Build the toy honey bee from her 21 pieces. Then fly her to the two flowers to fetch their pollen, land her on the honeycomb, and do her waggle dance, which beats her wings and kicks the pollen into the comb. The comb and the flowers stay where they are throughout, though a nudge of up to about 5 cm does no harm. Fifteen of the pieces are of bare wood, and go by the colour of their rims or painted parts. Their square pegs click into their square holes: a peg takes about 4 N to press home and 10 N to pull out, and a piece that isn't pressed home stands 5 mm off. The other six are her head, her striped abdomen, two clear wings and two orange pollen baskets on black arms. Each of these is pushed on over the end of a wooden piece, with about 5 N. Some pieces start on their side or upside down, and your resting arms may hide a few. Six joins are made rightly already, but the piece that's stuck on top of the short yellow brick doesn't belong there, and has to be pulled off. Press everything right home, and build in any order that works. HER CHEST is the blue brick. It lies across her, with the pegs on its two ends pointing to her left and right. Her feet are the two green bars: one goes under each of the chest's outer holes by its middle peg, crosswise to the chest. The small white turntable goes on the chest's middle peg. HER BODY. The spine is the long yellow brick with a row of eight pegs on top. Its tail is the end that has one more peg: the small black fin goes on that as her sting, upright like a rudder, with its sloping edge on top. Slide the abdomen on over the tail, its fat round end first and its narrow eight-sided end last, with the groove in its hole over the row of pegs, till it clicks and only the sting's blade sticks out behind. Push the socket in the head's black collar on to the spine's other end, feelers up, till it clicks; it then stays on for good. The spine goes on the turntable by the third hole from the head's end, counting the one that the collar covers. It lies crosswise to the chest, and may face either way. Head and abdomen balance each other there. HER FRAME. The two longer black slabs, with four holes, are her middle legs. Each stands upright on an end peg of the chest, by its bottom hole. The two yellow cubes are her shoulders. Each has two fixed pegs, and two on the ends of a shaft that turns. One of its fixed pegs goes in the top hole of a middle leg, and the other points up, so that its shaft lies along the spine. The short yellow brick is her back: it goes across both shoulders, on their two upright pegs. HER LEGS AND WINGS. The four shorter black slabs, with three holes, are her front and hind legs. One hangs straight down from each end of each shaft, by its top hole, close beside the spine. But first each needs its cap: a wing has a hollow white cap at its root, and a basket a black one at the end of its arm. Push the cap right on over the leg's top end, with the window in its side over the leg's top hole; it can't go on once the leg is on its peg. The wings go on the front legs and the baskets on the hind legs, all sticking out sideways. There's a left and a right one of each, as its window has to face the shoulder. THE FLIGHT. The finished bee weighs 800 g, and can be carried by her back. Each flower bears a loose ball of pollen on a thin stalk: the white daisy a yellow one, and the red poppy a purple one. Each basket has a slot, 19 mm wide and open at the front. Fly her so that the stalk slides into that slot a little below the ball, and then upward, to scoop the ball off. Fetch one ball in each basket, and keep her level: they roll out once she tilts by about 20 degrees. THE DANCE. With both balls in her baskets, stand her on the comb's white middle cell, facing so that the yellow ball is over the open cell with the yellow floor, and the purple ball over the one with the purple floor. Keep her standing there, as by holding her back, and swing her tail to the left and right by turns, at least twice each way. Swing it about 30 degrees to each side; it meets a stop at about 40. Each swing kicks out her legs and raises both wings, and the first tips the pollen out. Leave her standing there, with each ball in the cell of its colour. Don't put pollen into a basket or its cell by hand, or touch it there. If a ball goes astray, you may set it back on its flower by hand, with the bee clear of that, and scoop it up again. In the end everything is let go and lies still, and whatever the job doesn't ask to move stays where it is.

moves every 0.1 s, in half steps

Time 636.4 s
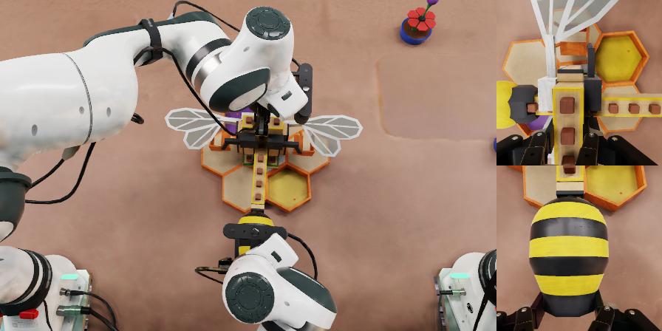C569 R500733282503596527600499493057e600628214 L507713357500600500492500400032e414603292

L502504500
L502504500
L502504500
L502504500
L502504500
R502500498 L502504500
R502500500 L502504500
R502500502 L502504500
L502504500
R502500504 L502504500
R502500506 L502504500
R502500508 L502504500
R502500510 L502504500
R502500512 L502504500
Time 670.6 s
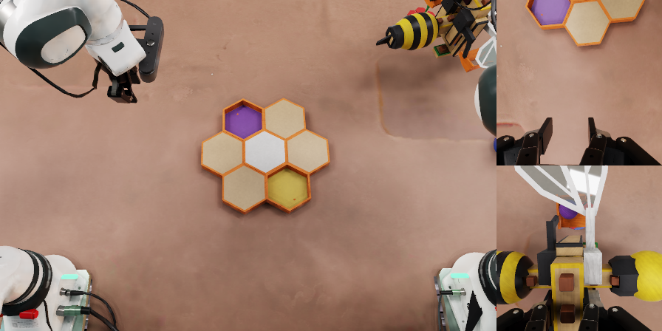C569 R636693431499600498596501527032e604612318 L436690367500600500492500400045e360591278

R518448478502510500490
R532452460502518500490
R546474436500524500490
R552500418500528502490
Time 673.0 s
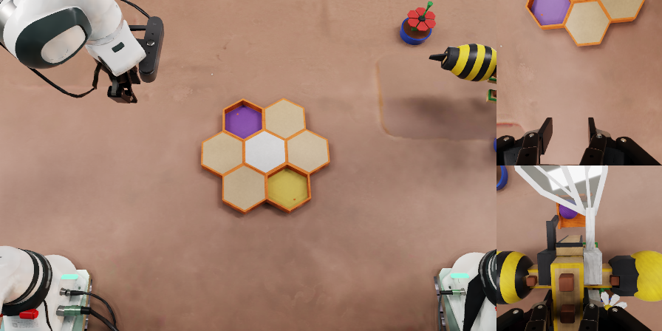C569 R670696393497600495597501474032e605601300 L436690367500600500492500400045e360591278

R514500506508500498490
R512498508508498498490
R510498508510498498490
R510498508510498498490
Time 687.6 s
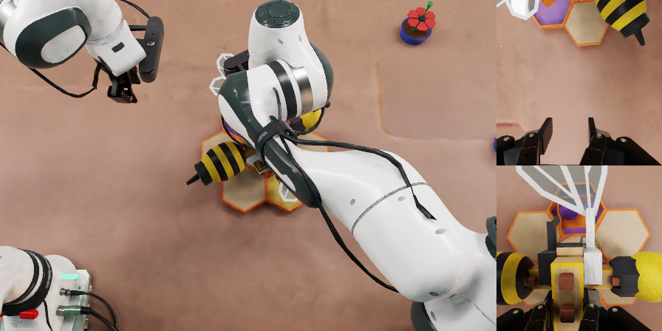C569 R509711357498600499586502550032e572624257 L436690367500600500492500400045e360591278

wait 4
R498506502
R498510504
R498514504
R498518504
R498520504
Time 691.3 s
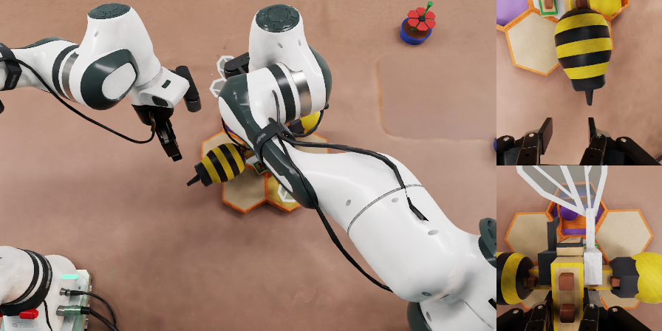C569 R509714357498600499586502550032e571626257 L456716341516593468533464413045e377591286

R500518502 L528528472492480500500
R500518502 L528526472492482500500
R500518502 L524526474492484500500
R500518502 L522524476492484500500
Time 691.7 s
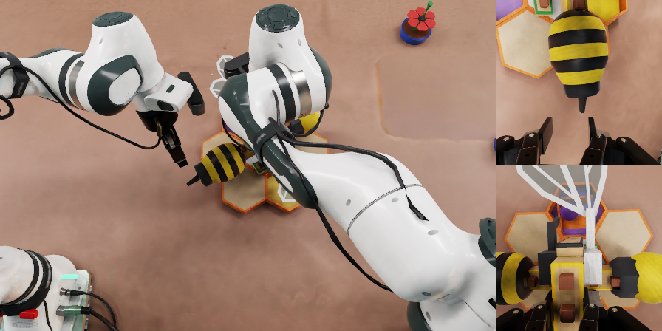C569 R509714357498600499586502550032e571626257 L459719338519592465538460416045e379591287

R500518502 L520524478494486502500
R500518502 L520522480494486502500
R500518502 L520522480494486502500
R500518502 L520520480494486502500
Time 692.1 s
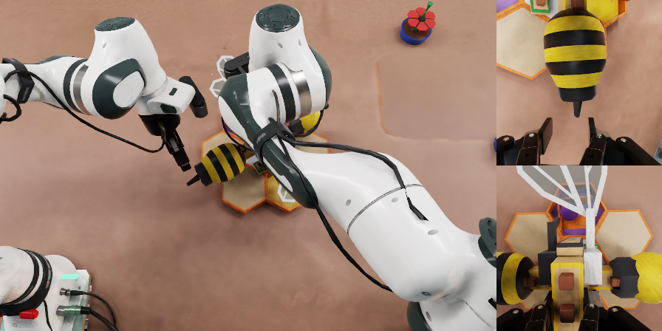C569 R509714357498600499586503550032e571626257 L460721336521591463540458419045e380591287

R500518502 L516518484496490502500
R500518502 L512514488498492502500
R500518502 L510512490498492502500
R500518502 L510510492500492502500
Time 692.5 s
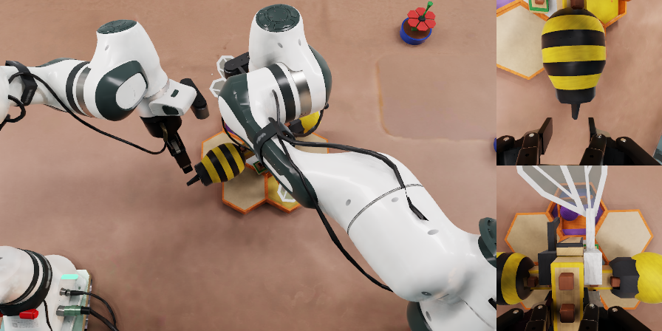C569 R509714357498600499586503550032e571626257 L461722336521590462541457420045e381591287

R500518500 L510508492500492502500
R500518500 L510508492500492502500
R500518500 L508508490
R500518500 L504506494
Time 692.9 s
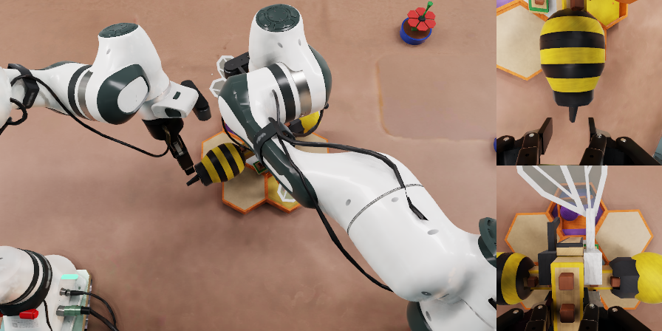C569 R508714357498600499586503550032e571626257 L462722335521590463544457421045e382591287

R500518500 L500504498
R500518500
R500518500
R502518500
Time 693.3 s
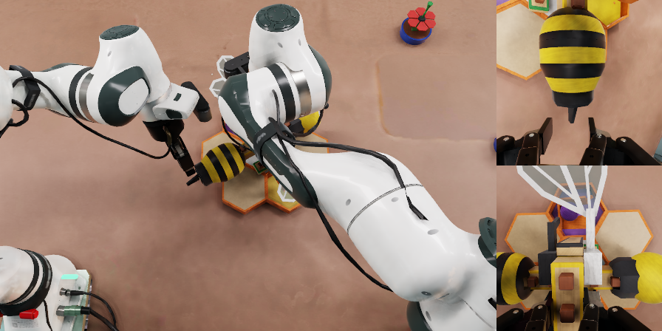C569 R508714357498600499586503550032e571626257 L462723334521591463545458421045e382591287

R502518500
R502518500
R502518500
R502518500
R502518500 L506520490
R502518500 L512542480498498500500
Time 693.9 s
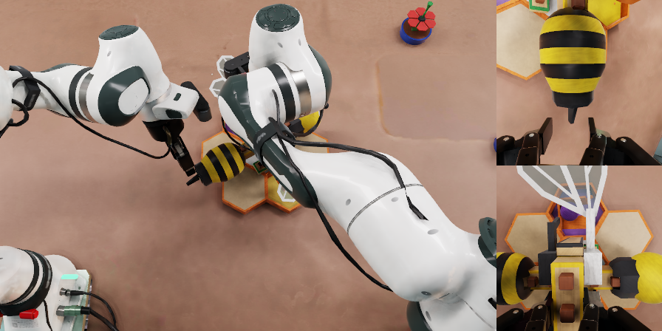C569 R508714357498600499586503550032e571626257 L463723334522590463545457422045e382591288

R502518500 L514554476
R502518500 L512562478
R502518500 L510558482
R502518500 L510554484
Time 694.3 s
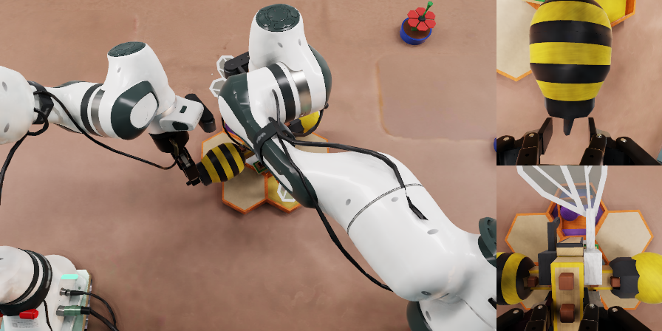C569 R508714357498600499586503550032e571626257 L464731331522590463548457423045e387592289

R502518500 L508536490502506500481
R502518500 L504522494502506500481
R502518500 L502508496502506498483
R502518500
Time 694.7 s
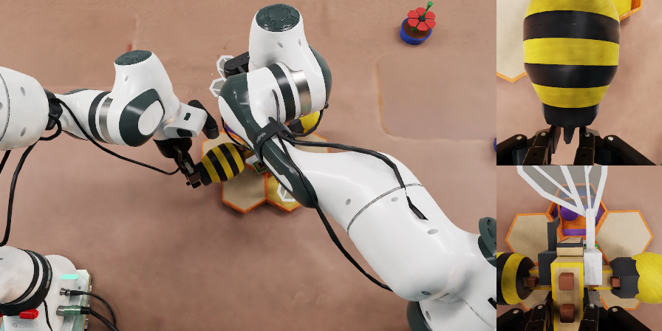C569 R508714357498600499586503550032e571626257 L465735330521591463548458423026e391593289

R502518500
R502518500
R502518500
R502518500
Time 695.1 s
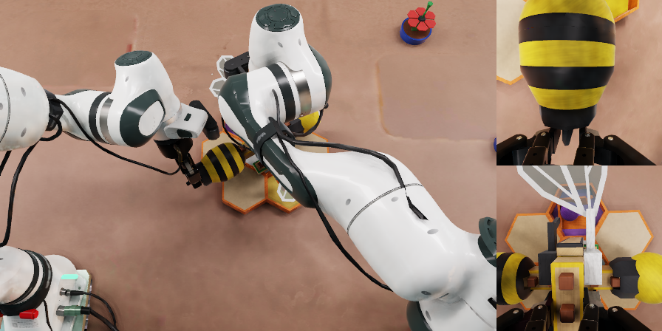C569 R508714357497600499586503550032e571626257 L465735329521590463546457422026e391593289

R502518500
R502518500 L496500502
R502518500 L496500502
R502518500 L502500492500492500500
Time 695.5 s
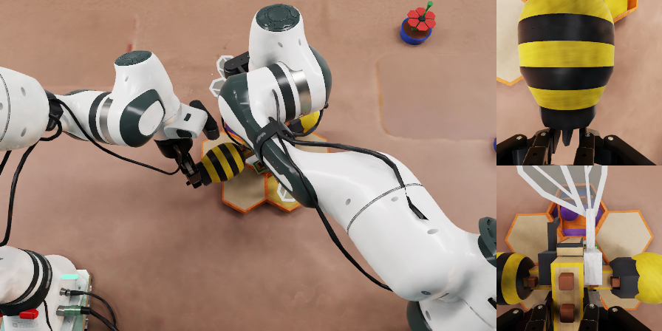C569 R508714357497600499586503550032e571626257 L465735330521590463545457422026e391593289

R502518498 L510500482500486500500
R502518498 L524500464500476502500
R502518498 L534496450498468502500
R502518498 L546492438498458502500
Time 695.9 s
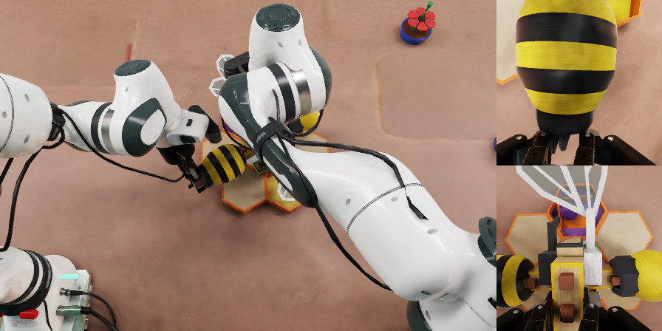C569 R508714358497600499586503550032e571626257 L468736326525590465553457427026e391593288

R502518498 L558488432500452500500
R502518498 L564484432500450500500
R502518498 L564482440500454500500
R502518498 L554482452498462500500
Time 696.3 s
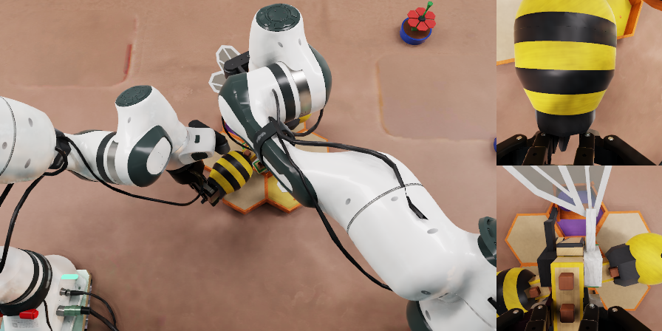C569 R508714358497600499586503551032e571626257 L477736318532591473568458440026e391592285

R502518498 L546484462498468500500
R502518498 L538486468498472500500
R502518498 L536486472498476500500
R502518498 L534488472498478500500
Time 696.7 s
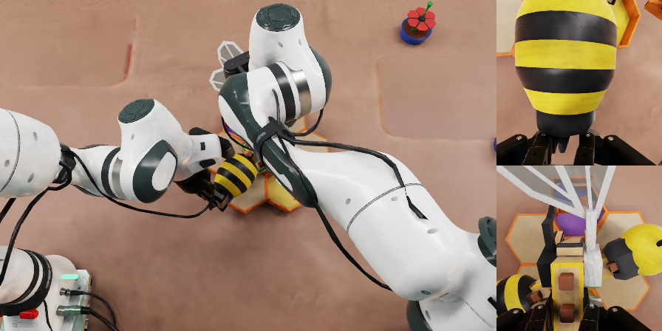C569 R508714358497600499586503551032e571626257 L481736314535591477575458449026e392592284

R502518498 L530488476498482500500
R502518498 L528490476498484500500
R502518498 L528490478498486500500
R502518498 L530492478498486500500
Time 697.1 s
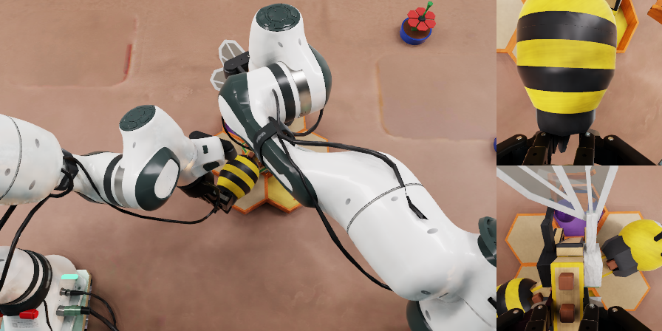C569 R508714358497600499586503551032e571626257 L483735313537591479578458454026e392592283

R502518498 L530492478498486500500
R502518498 L526494480498490500500
R502518498 L520496482496492502500
R502518498 L516496486496494502500
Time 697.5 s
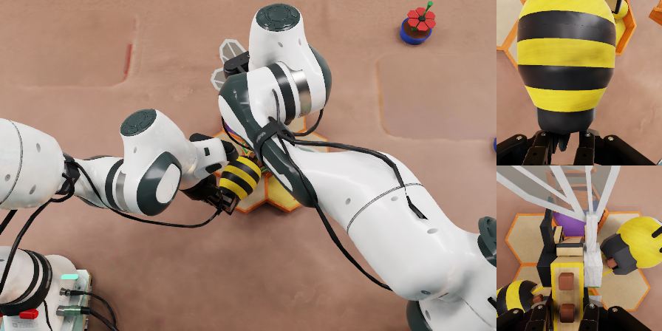C569 R508714358497600499586503551032e571626257 L485735312538591481580458457026e392592282

R502518498 L516498486
R502518498 L516498486
R502518498 L516498486
R502518498 L514498488
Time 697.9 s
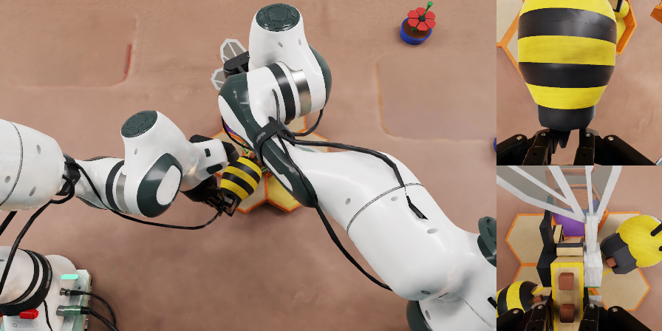C569 R508714358497600499586503551032e571626257 L485735311538591480581458459026e392592282

R502518498 L512498494
R502518498 L510498500
R502518496 L506500506
R502518496 L504500508
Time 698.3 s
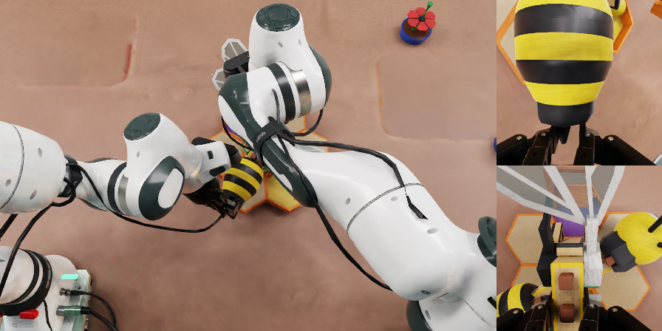C569 R508714358497600499586503551032e571626257 L487734309538590480581457459026e393592282

R504518496 L502500508
R504518496 L500500506
R504518496
R504518496
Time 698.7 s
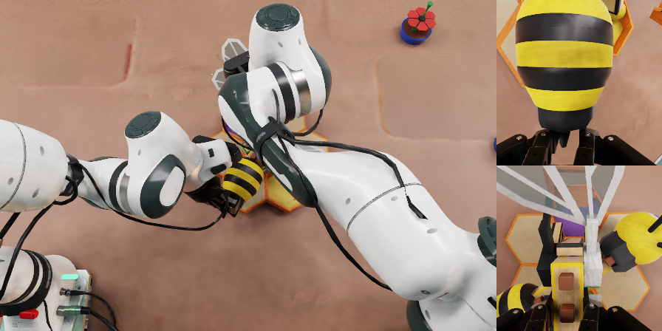C569 R508714358497600499586503551032e571626257 L487734311538590480581457460026e393592282

R504518496 L496502498
R504518496 L496502498
R504518496 L496500498
R504518496
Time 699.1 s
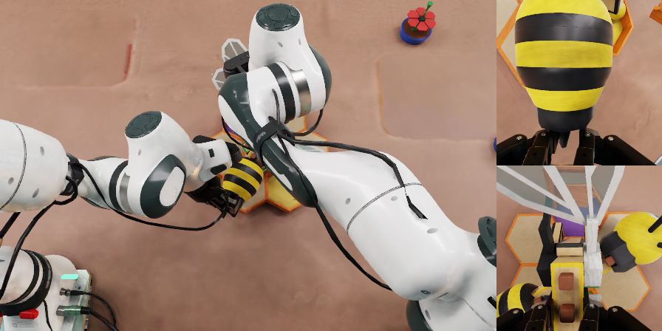C569 R508714358497600499586503551032e571626257 L487734311538591480581458459026e393592282

R504518496
R504518496
R504518496 L488500504500506500500
R504518496 L476500510500514500500
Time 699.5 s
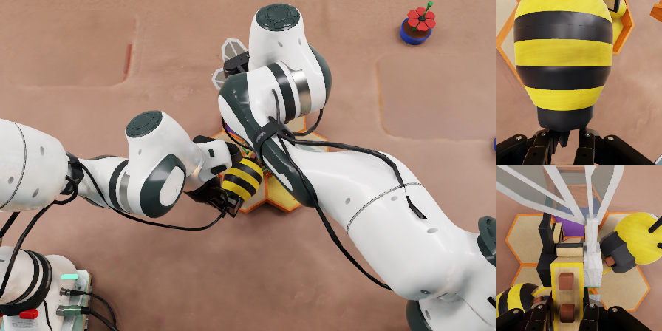C569 R508714358497600499586503551032e571626257 L487735310537591480580458458026e393592283

R504518496 L458500522500526498500
R504518496 L442498534500536498500
R504518496 L428496548500544496500
R504518496 L424490556500548496500
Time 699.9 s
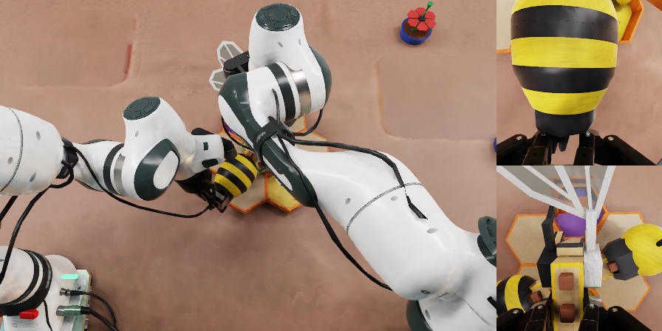C569 R508714358497600499586503551032e571626257 L479737315531591473573459445026e392593285

R504518496 L426484562500552494500
R504518496 L432482564500554492500
R504518496 L440482566500556492500
R504518496 L446484570500556492500
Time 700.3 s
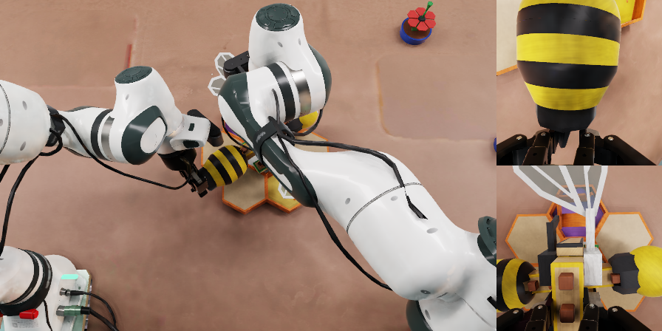C569 R508714358497600499586503551032e571626257 L467736325524591465555458428026e390593288

R504518496 L454488576500556494500
R504518496 L460496582500556496500
R504518496 L468504588500556496500
R504518496 L474510594500556498500
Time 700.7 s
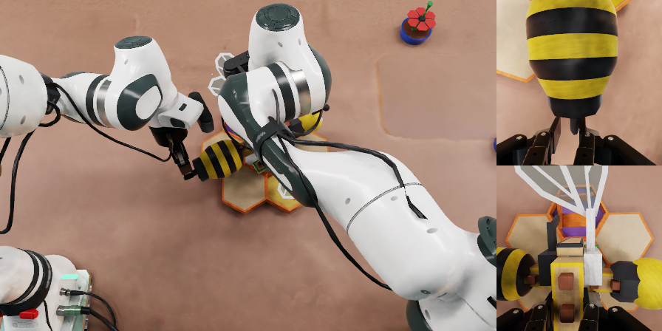C569 R508714358497600499586503551032e571626257 L460733336515590460533457416026e392594292

R504518496 L480512600502558498500
R504518496 L484512604502558498500
R504518496 L494512600500554498500
R504518496 L500510596500550498500
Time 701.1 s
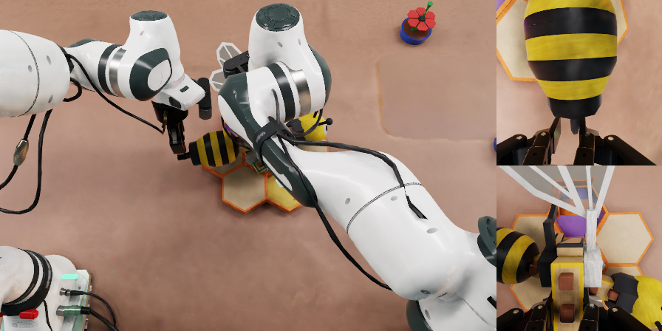C569 R508714358497600499586503551032e571626257 L456734348505591458513457410026e400598297

R504518496 L506510580500542498500
R504518496 L508508568500536496500
R504518494 L512508534500518496500
R506516492 L514506508500502494500
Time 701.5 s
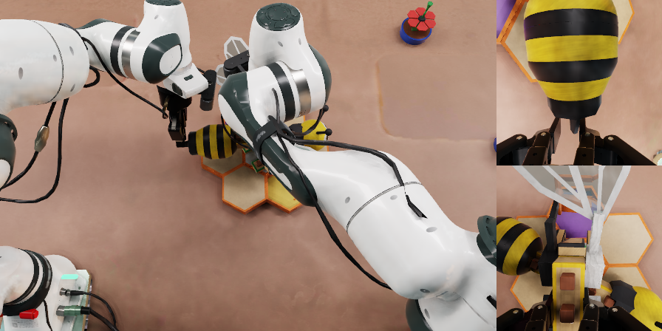C569 R508714358497600499586503550032e571626257 L455734357497590457498457410026e406602302

R506516492 L516506474502486494500
R506516492 L518506450502472494500
R506516492 L526504424502458494500
R508516492 L532500400502448490500
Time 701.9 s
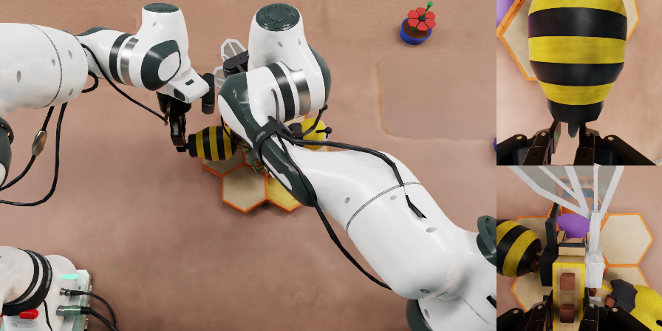C569 R508714358497600499586503550032e571626257 L456736353499590457510457410026e404600300

R508516492 L540492386502444490500
R508516492 L542486380502442488500
R508516492 L546484382502440488500
R508516492 L552482388502440488500
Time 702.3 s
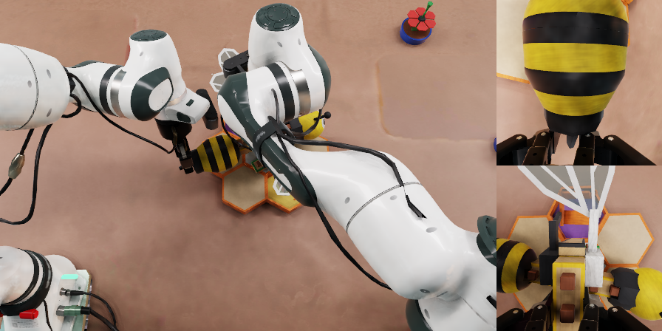C569 R508714358497600499586503550032e571626257 L461737338511591459535458416026e398596294

R508516492 L558482396504440490500
R508516492 L564484404504440490500
R508516492 L570484410504440490500
R508516492 L574484416504440490500
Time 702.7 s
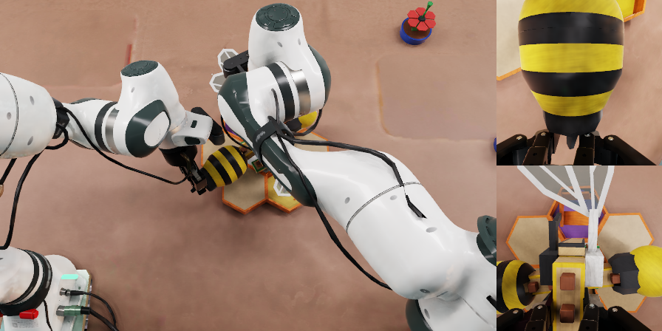C569 R508714358497600499586503550032e571626257 L468737326521591464554459427026e392593289

R508516492 L578484424504440492500
R508516492 L580484432504440492500
R508516492 L578484442504444492500
R508516492 L574484450502448494500
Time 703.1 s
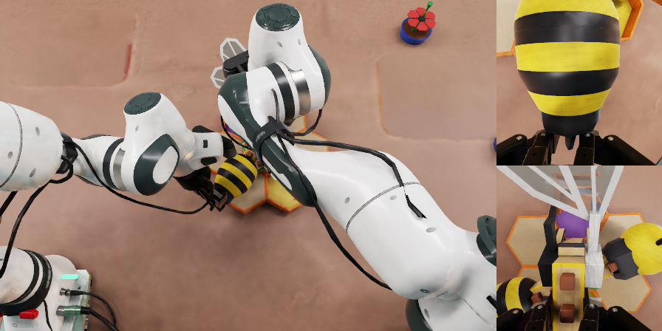C569 R508714358497600499586503550032e571626257 L481736314532591474574459446026e393593284

R508516492 L560484464502456494500
R508516492 L548488474502462496500
R508516494 L518494490502482496500
R508516494 L494498502502498496500
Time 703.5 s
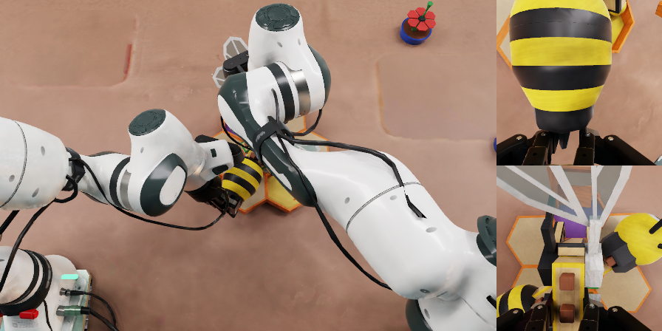C569 R508714358497600499586503551032e571626257 L487735310535591479580459457026e393593283

R508516494 L466500518500516496500
R508516494 L446500530500528496500
R508516494 L426498546500542496500
R508516494 L416494556500548496500
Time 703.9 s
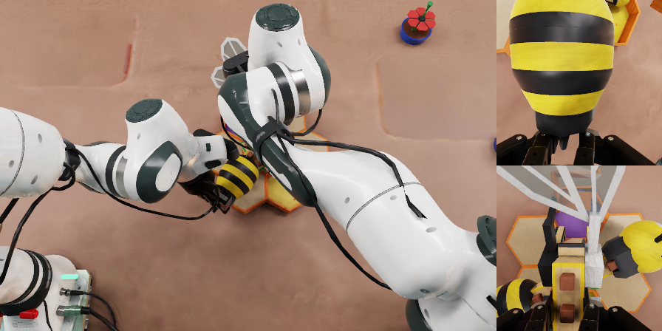C569 R508714358497600499586503551032e571626257 L480736314532591474574459447026e393593284

R508516494 L416490564502552494500
R508516494 L424484566500554492500
R508516494 L436482568500556492500
R508516494 L444482570500558492500
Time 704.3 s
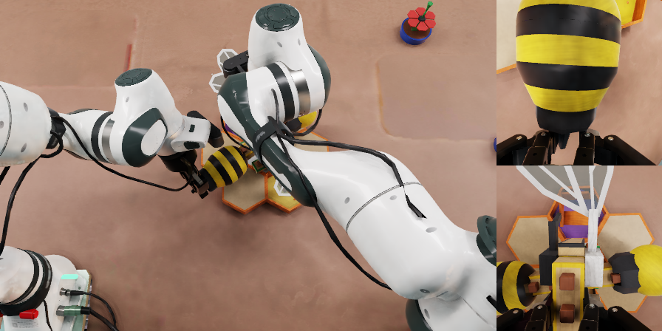C569 R508714358497600499586503551032e571626257 L469736323525591467559459431026e390593288

R508516494 L452486576500558494500
R508516494 L458494582500558496500
R508516494 L466502588500558496500
R508516494 L472508594500558498500
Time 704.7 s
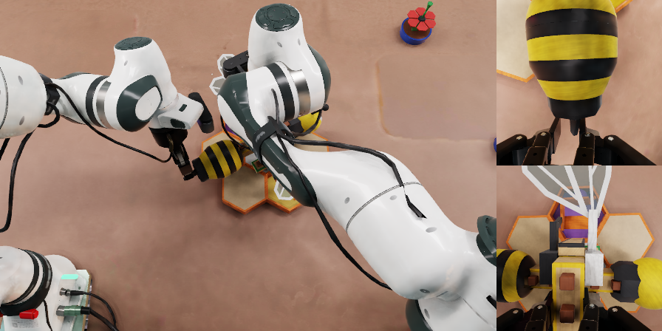C569 R508714358497600499586503551032e571626257 L460733336515590460534457416026e392594292

R508516494 L480512600500558498500
R508516494 L486512604500558498500
R508516494 L494512602500556498500
R508516494 L500512598500552496500
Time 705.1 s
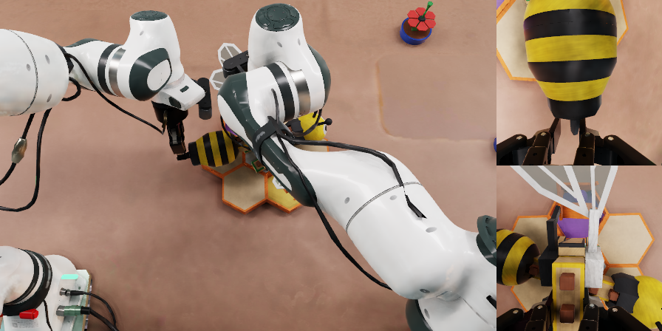C569 R508714358497600499586503551032e571626257 L456734349503590457510457410026e400598298

R508516494 L506510582500544496500e546538552
R508516494 L510510568500536496500e536534546
R508516494 L512506532500518496500
R508516492 L514504504500502494500
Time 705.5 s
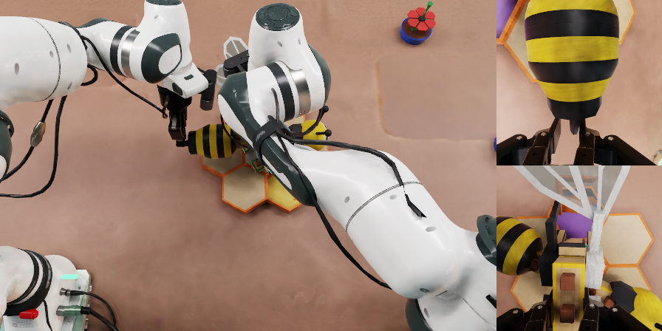C569 R508714358497600499587503550032e571626258 L455734357496590457498457410026e404602303

R508516492 L516504472500486494500
R508516490 L518504448502472494500
R508516490 L524504422502458494500
R508516492 L530498402502450490500
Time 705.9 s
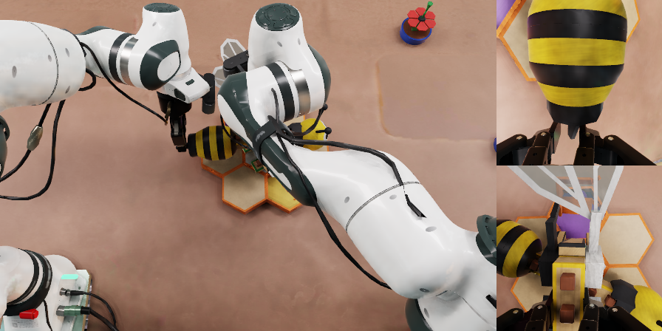C569 R508714358497600499587503550032e571626258 L456736353499590457510457410026e403600302

R508516492 L534492392502446490500
R508516492 L534486394502450490500
R508516492 L530484412502458490500
R508516492 L530484426502464488500
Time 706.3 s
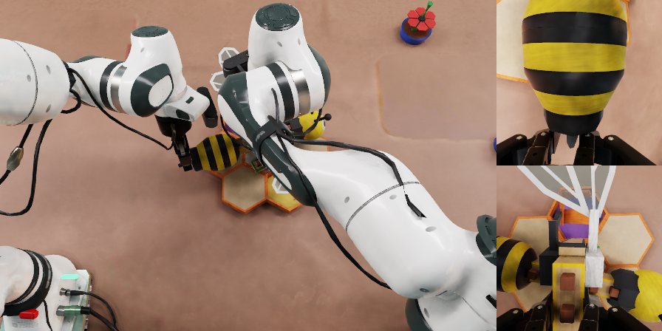C569 R507714358497600499587503550032e571626258 L460736340509591459530458414026e398597296

R508516492 L528486440502468490500
R508516492 L526488450502472490500
R508516492 L524488456502476492500
R508516492 L522488462502480490500
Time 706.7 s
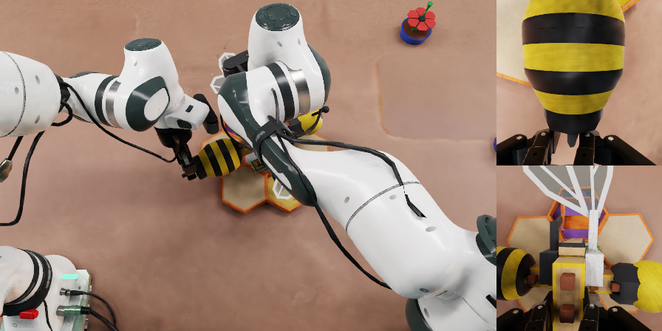C569 R507714358497600499587503550032e571626258 L462736335513591460538458418026e395595293

R508516492 L520488466502482490500
R508516492 L520488466502482490500
R508516492 L518488468502482492500
R508516492 L520486466502484492500
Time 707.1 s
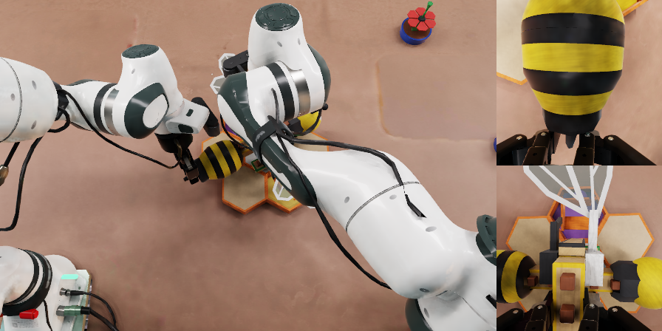C569 R507714358497600499587503550032e571626258 L463736332516591461544458421026e394594292

R508516492 L518486470502486492500
R508516492 L516486476502490490500
R508516492 L512488480502492490500
R508516492 L510488482502494490500
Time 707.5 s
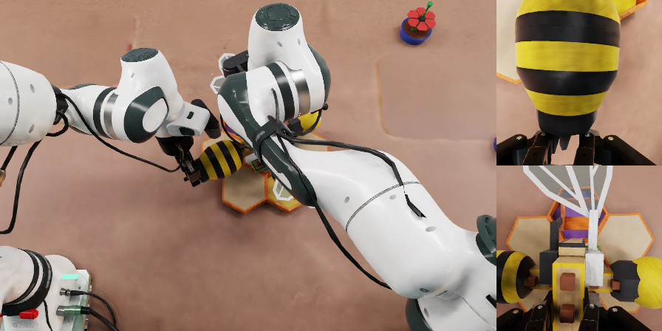C569 R507714358497600499586503550032e571626258 L464736331517591462546458422026e393594291

R508516492 L510488484502494492500
R508516492 L510488484502494492500
R508516492 L508488484502496492500
R510516492 L506490488500498494500
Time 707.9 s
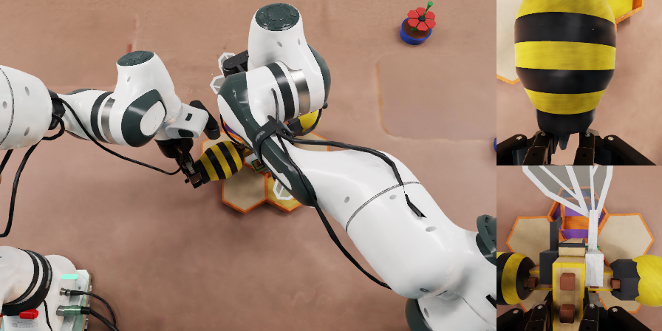C569 R507714358497600499586503550032e571626258 L465736330520591463547458422026e392593290

R510516492 L502492492
R510516492 L500496498
R508516492
R508516492 L500504502
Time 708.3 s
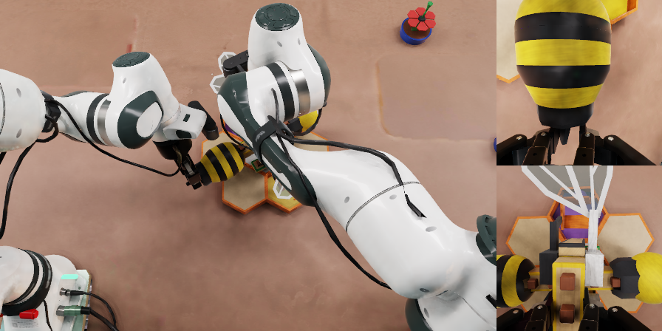C569 R507714358497600499586503550032e571626258 L465734329522590463547457423026e390593289

R510516492 L500504502
R510516492 L500504502
R510516492 L500504502
R510516492 L500504502
R508516492 L500504502
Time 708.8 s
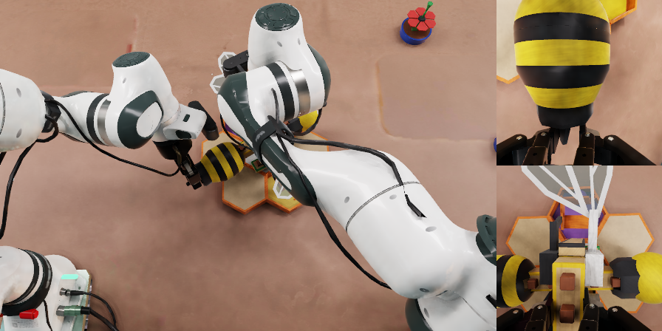C569 R507714358497600499586503550032e571626258 L465734329522590463546457422026e390593289

R508516492 L500504502
R508516492 L500504502
R508516492 L500504502
R510516492 L500504502
R510516492 L500504502
R510516492 L500502504
R510516492 L502502504
R510516492 L502500504
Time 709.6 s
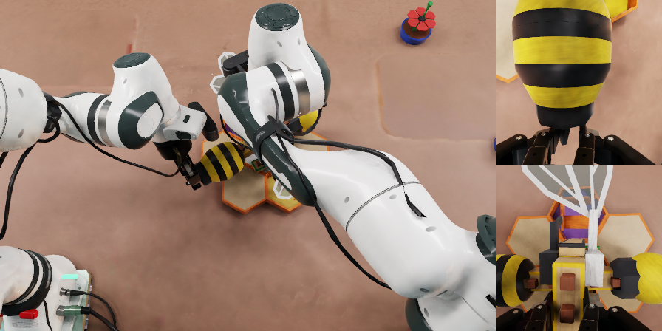C569 R507714358497600499586503550032e571626258 L465735328522590463546457422026e390593289

R510516492 L502498504
R510516492 L502498504
R510516492 L502498504
R510516492 L502498504
R510516492
